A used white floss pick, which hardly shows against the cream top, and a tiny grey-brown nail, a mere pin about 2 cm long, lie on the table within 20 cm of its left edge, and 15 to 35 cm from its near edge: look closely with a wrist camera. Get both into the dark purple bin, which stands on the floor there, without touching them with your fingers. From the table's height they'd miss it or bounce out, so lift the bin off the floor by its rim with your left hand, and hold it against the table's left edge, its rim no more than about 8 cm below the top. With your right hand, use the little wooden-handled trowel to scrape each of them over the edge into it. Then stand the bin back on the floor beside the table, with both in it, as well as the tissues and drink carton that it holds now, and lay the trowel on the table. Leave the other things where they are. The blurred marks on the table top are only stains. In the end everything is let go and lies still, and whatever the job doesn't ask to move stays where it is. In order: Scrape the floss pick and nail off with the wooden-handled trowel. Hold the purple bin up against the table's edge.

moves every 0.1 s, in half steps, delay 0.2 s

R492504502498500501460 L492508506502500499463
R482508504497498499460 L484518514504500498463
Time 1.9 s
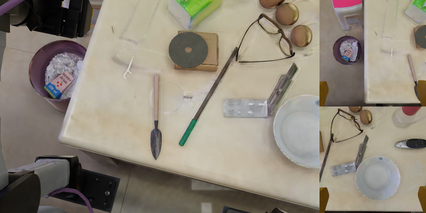C573 R581640305508587548597504476093 L447639338513588546597500475093

R468518508494498501474 L469538523501496497480
R459526508492498502494 L461548529503494497500
R463526506491502500500 L460544532504496498500
R462524509491504500500 L460546532504496498500
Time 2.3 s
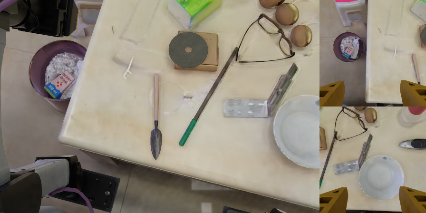C573 R578641306506588547598505479051 L444643338511589544598499478056

R460524509492504497500 L459548534504496498500
R457528511490504498500 L454560534499496498500
R469526510492506497500 L466548531498498496500
R470526512490506498500 L465550529498498496500
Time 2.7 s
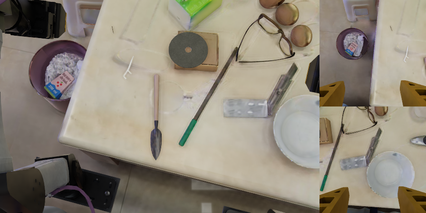C573 R568645307503591542598505482049 L434653341507590542599499486056

R465530514490506498500 L461552529499496498500
R455536516488504499500 L453562526497492497500
R470528512490504498500 L466546522
R473526513492506497500 L464546523497496499500
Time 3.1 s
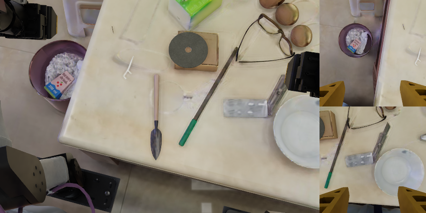C573 R562648308503592538598504483049 L428661344506592539600498491056

R468528512492506497500 L460548523498494501500
R456534514489504496500 L446562522495492503500
R467530511490502498500 L457554516494494501500
R468530512490504498500 L453552517495494503500
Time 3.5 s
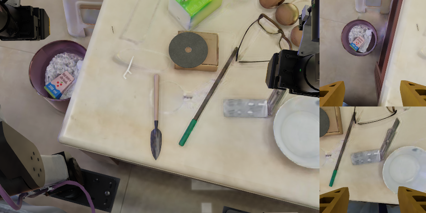C573 R553653310501594533599504485049 L421670346504593536600497498056

R466530511489504496500 L448554517495492504500
R456534514488502497500 L439566517492488506500
R466528511492502497500 L455554512493492503500
R468524512492504497500 L453554513493492503500
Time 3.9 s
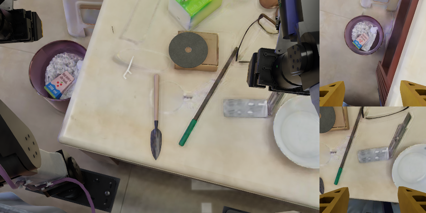C573 R546657312500596527599503487049 L414679348502595533600497504056

R462522513494504496500 L449556514495490503500
R452530515489502496500 L439568517490486502500
R443532520489500496500 L436576518490484502500
R446526522490502498500 L434572524492484502500
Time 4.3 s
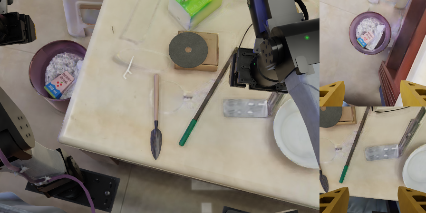C573 R540661313500597523599503487049 L408686350500596530600497509056

R447520524493502499500 L434558528495482504500
R446518522493502499500 L438560528495482504500
R443520520491502500500 L442560531498480505500
R442524518491500500500 L445566530498480505500
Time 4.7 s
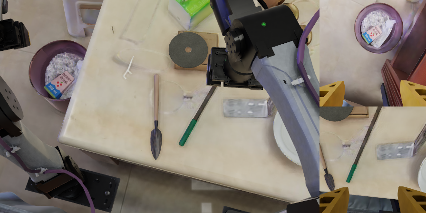C573 R529668316501599514600501490049 L398701351499598521598498518056

R440526514489500501500 L452572524495478504500
R440526512488500503500 L458576524495478504500
R438524513488500503500 L461578525495478504500
R436526514486500504500 L464580521495478504500
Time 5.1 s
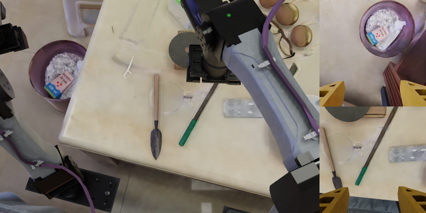C573 R521673319501599510600500492049 L393711353497598518597498525056

R436528510484500503500 L463582519495478503500
R436528505483498501500 L464582517495478503500
R440530499480498500500 L463584515493478503500
R444530493478498499500 L465586514492478502500
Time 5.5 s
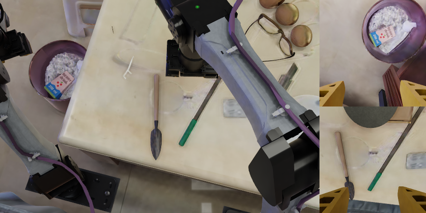C573 R509678324500600507600501494049 L390727354496599512594500534056

R447530489476500500500 L467586511490480502500
R455534483475500498500 L468588508490480502500
R461538478477500497500 L471590504490480502500
R467540476477500497500 L471590504489480501500
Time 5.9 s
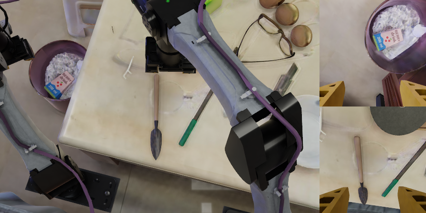C573 R499683327498600503600502497049 L387741356496600507591501541056

R478540475479500497500 L475588503492482502500
R485536476483500497500 L479578503492486502500
R493530475485502496500 L482566499494488501500
R494526478488502497500 L485556500495490503500
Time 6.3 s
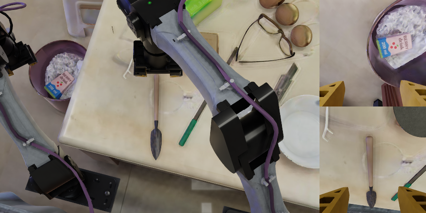C573 R493690327498600497600502498049 L384755357496600502588503547056

R497526479488502497500 L486540498496492502500
R499532478488500497500 L489536496496494502500
R501534478488500497500 L493532494
R501534478488500497500 L493534494
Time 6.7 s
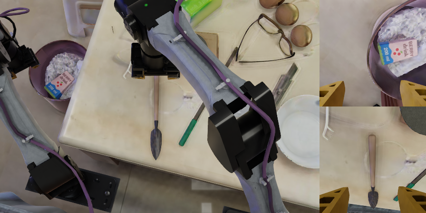C573 R492691327497600496600503498049 L383762357495600501587503549056

R500530480490500498500 L494534492496498500500
R499524483490500498500 L494528492496498500500
R499518483490502498500 L499518489495498498500
R500512485490502498500 L505510487492500497500
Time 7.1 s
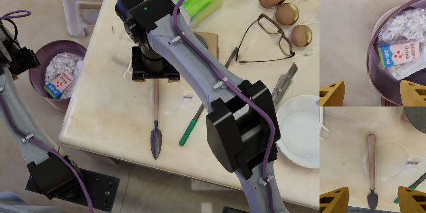C573 R492694326498600495600502498049 L383765358495600502587503550056

R500512485490502498500 L508508483490500493500
R500512485490500498500 L508508483490500493500
R499512483490500498500 L508508483490500493500
R500512485490500498500 L510508482490500493500
R500512485490500498500 L509508481490500493500
R500512485490500498500 L509508481490500493500
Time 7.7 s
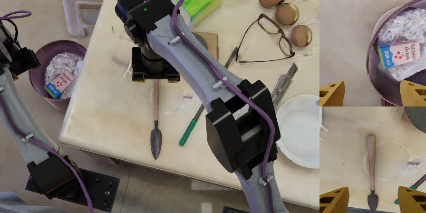C573 R492694326498600495600502498049 L383766358495600502587503550056

R500512485490500498500 L509508481490500493500
R500512485490500498500 L509508481491500495500
R501510484492500497500 L509510481491500495500
R502506486492500497500 L508510483491500495500
R503502488 L508508483491500495500
R506500489 L508508483491500495500
R507500490 L507508486493500494500
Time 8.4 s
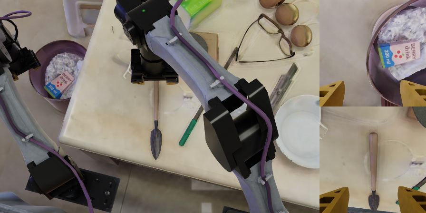C573 R491696325498600493600502498049 L383766358495600501587503550056

R507500490 L507508486493500494500
R507500490 L507508486494500496500
R507500490 L505508487494500496500
R507500490 L505508487494500496500
R507498490 L505508487494500496500
R507498490 L505508487494500496500
R506498493 L505508487494500496500
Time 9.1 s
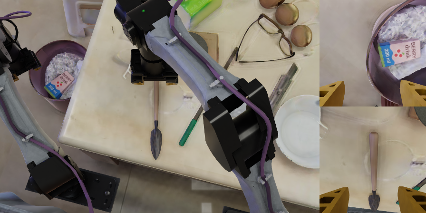C573 R491696325497600493600502498049 L383766357496600501587503550056

R504498494 L505508487494500496500
R504498494 L504508489494500496500
R503498497 L503506492
R503496497 L502504495
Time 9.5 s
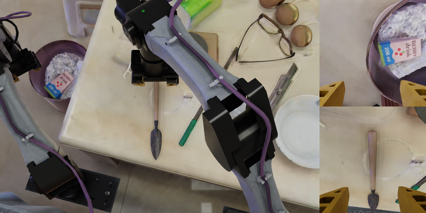C573 R491696324498600492600502498049 L384766356497600499587503550056

R505496496 L502502495
R503496497 L502502495
R503496497 L501502497
R503496497
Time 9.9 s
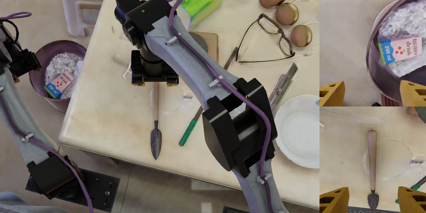C573 R491696324498600491600501498049 L384766356497600498587503550056

R503496497
R503496497
R503496497 L501504497
R503496497 L501502497
R501496497
R500496500
hold
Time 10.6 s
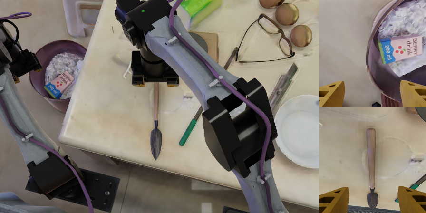C573 R492696324499600490600501498049 L384767356498600498587503550056

R500496500
hold
hold
R499496503
R499496503
R499496503
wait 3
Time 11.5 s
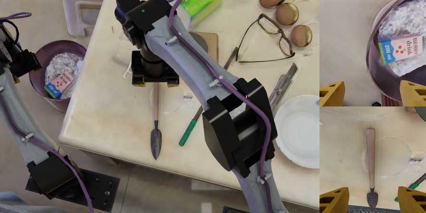C573 R492696324499600490600501498049 L384767355498600497587503550056

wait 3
R501512497 L492512506503500503500
R499524494 L484524514506500504500
R498554490 L481548511506500504500
R496578486 L479568512509502505500
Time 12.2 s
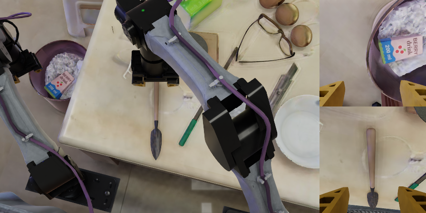C573 R492696324499600490600501497049 L384767355498600497587503550056

R490580492506500504500 L483578510509502505500
R483572501510500507500 L485580511507500506500
R482554508512500508500 L486572517509500505500
R483542512512500508500 L488566521510500507500
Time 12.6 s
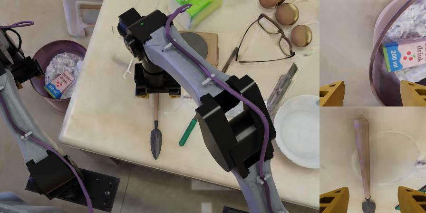C573 R493705320502599486600497497049 L383776354498600497587503550056

R487532510510500507500 L488550521510500507500
R491526509507500506500 L489538518507500506500
R494520505506500504500 L494520511506500504500
R495518503 L500506504503500503500
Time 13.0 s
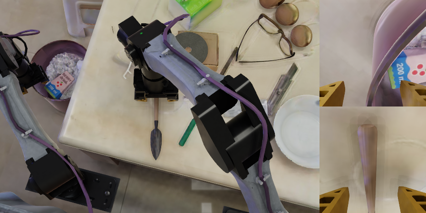C573 R492712320500599489600499497049 L383789353499600496587503550056

R498516501503500503460 L500500504503500501460
R496514502503500503460 L500500504503500501460
R498514501503500501472 L500500504503500501462
R498514501503500501489 L500500504503500503483
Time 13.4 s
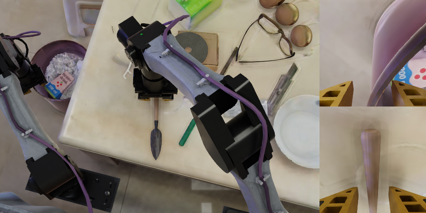C573 R491712320500599490600500497020 L382790353498600496587503550027

R498514501503500501490 L500500504
R498514501503500501490
R498514501 L497500503
R498502501 L493492510504500505497
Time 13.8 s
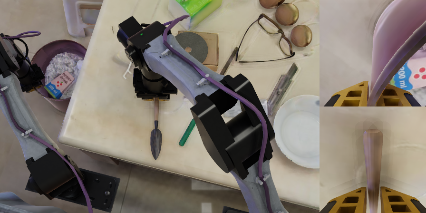C573 R491712320500599490600500497011 L383790354499600497587502549004

R498490501503496501490 L490484516507500506497
R498462501504488498490 L492476512504500505497
R498434501504482498490 L495470509
R498406501504468494490 L499460503501500502497
R503390501504456489490 L500450500498500501497
R508400494505448482490 L496440502
R514422487504444476490 L494428505
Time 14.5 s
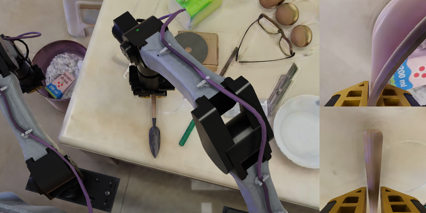C573 R489708321499600490600501502011 L384790353500600497587501549003

R516452482506444471490 L491416509
R513470485508444470490 L486408517
R512482492512444468490 L485402525506500504497
R507484501514444469490 L486400526508500503497
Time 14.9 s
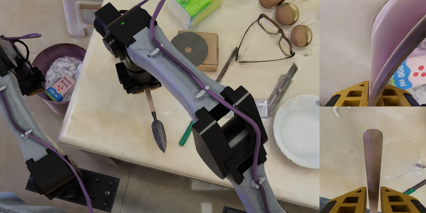C573 R486695321505600496596496528011 L385786349500600493587504549003

R503480507518444472490 L489400523507500501497
R500478509518444472490 L490402518506500499497
R499476512519446474490 L491404515
R498476514521444473490 L493406510
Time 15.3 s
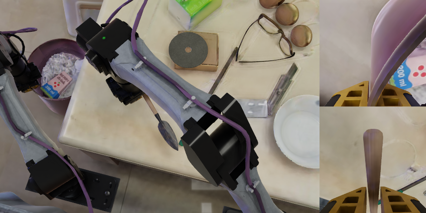C573 R484695318515599503586486548011 L384778349499600493587504549003

R496476515521446475490 L495406509
R493476519525446478490 L495404509
R491478519529446482490 L496404511
R489472520534446487490 L493402510
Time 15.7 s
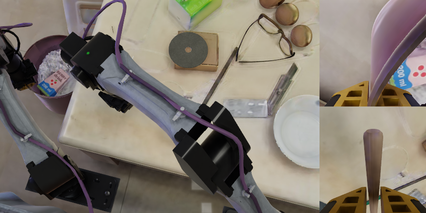C573 R481694317523596514567473569011 L384770348499600493587504549003

R485456525540448497490 L493404510
R475436531548448504490 L494404507
R468428537551448510490 L498406505
R465430538551448510490 L499406503
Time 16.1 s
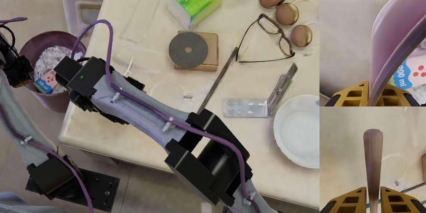C573 R480699315527593526545464582010 L384761348499600493587504550003

R462436537551448510490 L501408502
R461438535551450510490 L501408502
R459434536551450510490 L507414506
R458430537552452512490 L512418508504500500497
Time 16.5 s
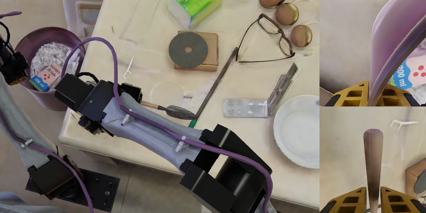C573 R478697315516588544524453585010 L384753347499600493587504549003

R455426536553452515490 L516424506506498499497
R454424534553452515490 L518430505506496499497
R451420533552454522490 L521436508507496501497
R449416532550456528490 L522442514510496502497
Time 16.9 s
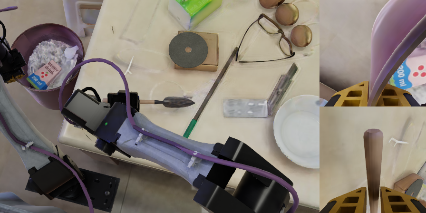C573 R475698315505583556506444583010 L384748346499600493587504549003

R448414531550458537490 L522446519511498504497
R443412529546456543490 L521448526513498505497
R439412526542456549490 L516450530516498506497
R437408525541454551490 L511452533517496508497
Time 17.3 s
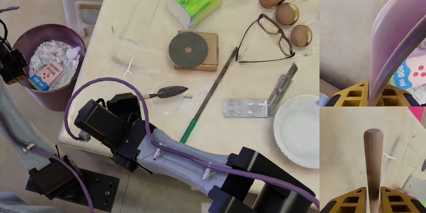C573 R472698315485574566490432573010 L387745344499600492587504550003

R439402526542456553490 L509454533517496508497
R440398523543456555490 L507456534516498506497
R439394519544454557490 L506456532516498506497
R439392519542454558490 L506456532516498506497
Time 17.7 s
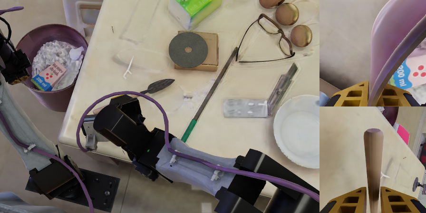C573 R468699314461565566485425565010 L389744344499600493587505550003

R444408517540460554490 L505456531516498506497
R449430514538464549490 L505456531516498506497
R463458510532474536490 L503460530515498504497
R474470510526482528490 L500462529512498503497
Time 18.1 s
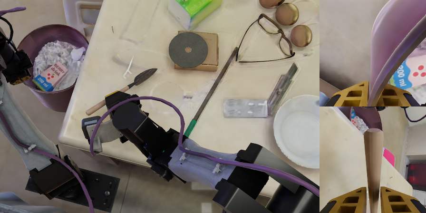C573 R463695315441551562488418556010 L390744344499600493587505550003

R481458511524490524490 L500462529512498503497
R483452515524494524490 L499464527512500503497
R489458514520496519490 L499466527510500502497
R491462513517498518490 L498466525510500502497
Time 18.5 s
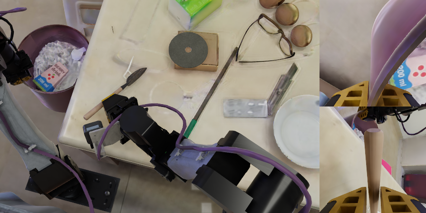C573 R460699315431543558490415551010 L390744343499600493587505550003

R494468511516498517490 L499466527510500502497
R496474511514498516490 L499466527510500502497
R498478510513498514490 L500466524510500502497
R500476509510500513490 L499466527510500502497
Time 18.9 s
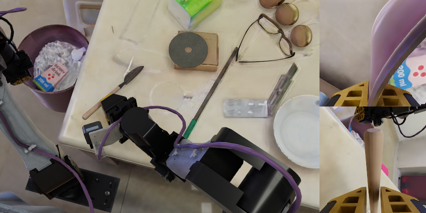C573 R459699315429540558491413548010 L390744343499600493587505550003

R502476508509500511490 L501466526510500502497
R502474508507500510490 L499466527510500502497
R502474508507500510490 L498466525510500502497
R502474508507500510490 L499466527510500502497
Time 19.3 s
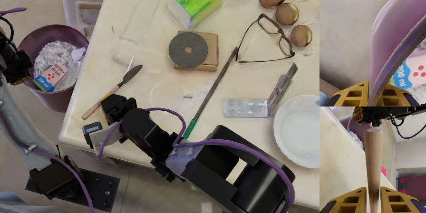C573 R458700315428537559492412546010 L390744343499600493587505550003

R502474508507500510490 L501466526510500502497
R502474508507500510490 L501466526510500502497
R502474508507500510490 L499466527510500502497
R502476508507500510490 L498466525510500502497
R499476507507500510490 L498466525510500502497
R496476506506500508490 L501466526510500502497
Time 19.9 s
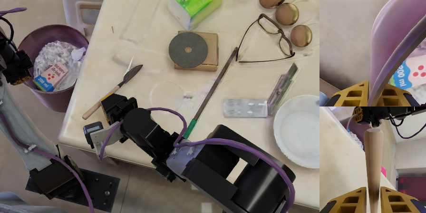C573 R459700316428537559493412546010 L390744343499600493587505550003

R495478503506500508490 L501466526510500502497
R495480504505502506490 L498466525510500502497
R495480504505502506490 L498466525510500502497
R495480504505502506490 L501466526510500502497
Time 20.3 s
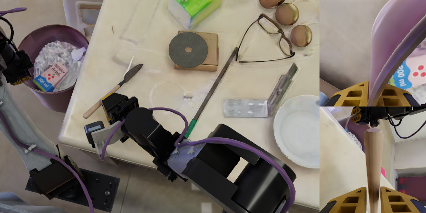C573 R459699316427536559494411546010 L390744343499600493587505550003

R495480504505502506490 L499466527510500502497
R495480504505502506490 L499466527510500502497
R495480504505502506490 L498466525510500502497
R495480504505502506490 L501466526510500502497
R495482504505502506490 L499466527510500502497
R497486503 L500466524510500502497
R499490503 L498466525510500502497
R499494503 L501466526510500502497
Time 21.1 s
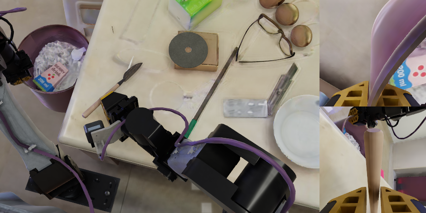C573 R459698316427533559495411545010 L390744343499600493587505550003

R500496500 L501466526510500502497
R500500500500500500490 L500500500500500500497
hold
hold
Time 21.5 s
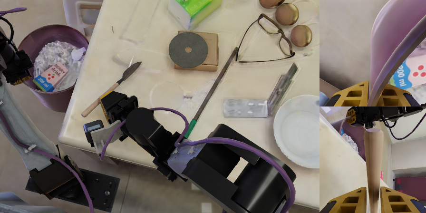C573 R459697316426532560496410544010 L390744343499600493587505550003

L503498503
L504498505
L504498505
L501488522507500497497
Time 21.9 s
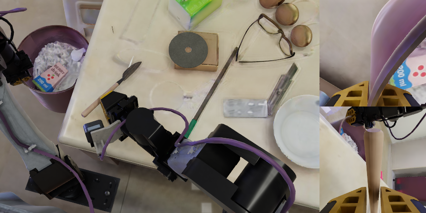C573 R459697316426532560496410544010 L390744343498600492587506549003

L499480536512502497497
L498478538514502496497
L501468546516500497497
L507462549517500494497
L513462538515500493497
L516462530513498494497
L519464522511498495497
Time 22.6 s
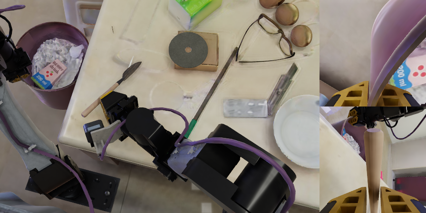C573 R459697316426532560496410544010 L389743345497600494587505550003

L520464519509498496497
L514466516507500497497
L508466512506500499497
L505466511506500499497
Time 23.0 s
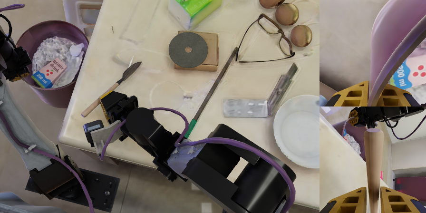C573 R459697316426532560496410544010 L390743346498600495587504549003

L505466511506500499497
L505466511506500499497
L505466511506500499497
L505466511506500499497
L505466511506500499497
L505466511506500499497
L503472512507500501497
L507484510
L509496505
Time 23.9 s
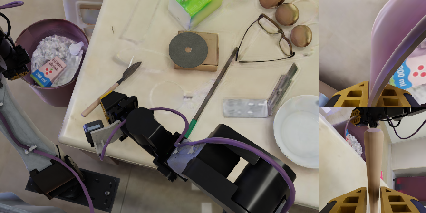C573 R459697316426532560496410544010 L389740347497600496587504549003

L509500505
L508498507
L506498508
L506498508
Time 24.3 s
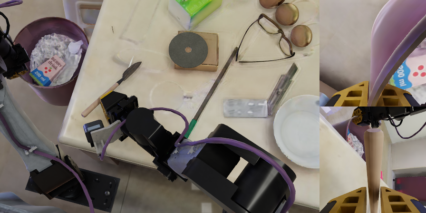C573 R459697316426532560496410544010 L390739346497600497587504549003

L506498508
L506498508
L506498508
L506498508
L506498508
R501512497 L509498511504498500497
R500524496 L510496513507498501497
R501532493500502500490 L513498514510496502497
R500532491502504504490 L513498518512496503497
R485528500502504504490 L514500516510498502497
R472534506499504503490 L516502515507500501497
